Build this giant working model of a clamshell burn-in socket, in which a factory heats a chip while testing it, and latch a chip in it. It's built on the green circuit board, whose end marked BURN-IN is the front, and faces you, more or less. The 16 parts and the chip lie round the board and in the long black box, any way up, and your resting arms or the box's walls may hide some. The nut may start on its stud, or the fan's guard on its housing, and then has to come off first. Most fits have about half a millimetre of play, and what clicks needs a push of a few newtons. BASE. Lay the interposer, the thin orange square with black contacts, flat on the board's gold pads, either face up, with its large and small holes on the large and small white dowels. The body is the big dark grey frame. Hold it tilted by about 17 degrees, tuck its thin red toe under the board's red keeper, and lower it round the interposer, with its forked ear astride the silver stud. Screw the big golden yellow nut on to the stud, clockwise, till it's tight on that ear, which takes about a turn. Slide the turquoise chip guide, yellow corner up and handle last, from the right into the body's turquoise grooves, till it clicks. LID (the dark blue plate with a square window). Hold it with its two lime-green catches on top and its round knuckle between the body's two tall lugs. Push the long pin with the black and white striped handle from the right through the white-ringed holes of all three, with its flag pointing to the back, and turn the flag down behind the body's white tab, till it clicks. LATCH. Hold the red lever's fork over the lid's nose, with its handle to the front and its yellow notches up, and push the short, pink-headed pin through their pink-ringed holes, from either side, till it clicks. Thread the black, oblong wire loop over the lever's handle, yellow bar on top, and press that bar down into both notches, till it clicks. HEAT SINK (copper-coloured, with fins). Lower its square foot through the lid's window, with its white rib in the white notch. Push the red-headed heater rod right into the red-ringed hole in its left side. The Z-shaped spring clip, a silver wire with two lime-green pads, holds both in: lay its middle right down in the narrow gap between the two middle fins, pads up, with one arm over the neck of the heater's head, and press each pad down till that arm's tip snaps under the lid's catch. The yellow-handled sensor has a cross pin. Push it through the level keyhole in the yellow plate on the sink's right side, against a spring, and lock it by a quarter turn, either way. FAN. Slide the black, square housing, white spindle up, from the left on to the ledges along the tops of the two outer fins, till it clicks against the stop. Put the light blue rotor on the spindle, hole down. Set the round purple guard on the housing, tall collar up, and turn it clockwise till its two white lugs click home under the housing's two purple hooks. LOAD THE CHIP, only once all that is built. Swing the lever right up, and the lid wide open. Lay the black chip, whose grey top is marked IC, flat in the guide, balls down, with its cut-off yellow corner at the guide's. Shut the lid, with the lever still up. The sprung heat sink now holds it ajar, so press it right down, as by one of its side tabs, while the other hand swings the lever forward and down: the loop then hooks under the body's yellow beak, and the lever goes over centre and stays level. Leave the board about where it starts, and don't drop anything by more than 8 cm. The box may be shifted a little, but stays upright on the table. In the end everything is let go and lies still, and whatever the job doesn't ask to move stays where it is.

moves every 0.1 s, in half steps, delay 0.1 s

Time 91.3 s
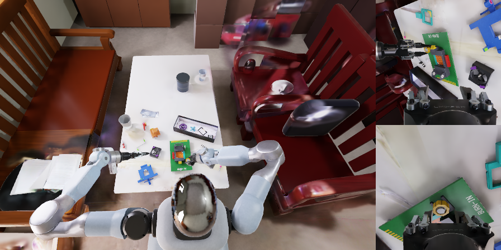C558 R504836385455586525453501412044e607717346 L440796379570560538430569519062e366716270

R512506507500466498500e496490502
R509504509500466498500e494492504
R509502509500468498500
R507502509502466498500
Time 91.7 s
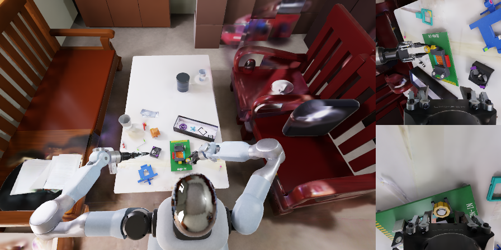C558 R505836385451586513476501403044e606714347 L440796379570560538430569519062e366716270

R509504509500466498500
R509504509500466498500
R509504511502466500500
R507506509500466500500
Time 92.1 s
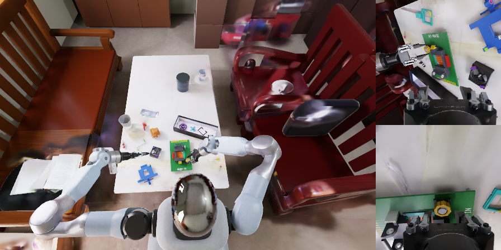C558 R505836385448586498506502400044e599712350 L440796379570560538430569519062e366716270

R509506509500466498500
R507504513502466498500
R507504511502466498500
R507504509500466498500
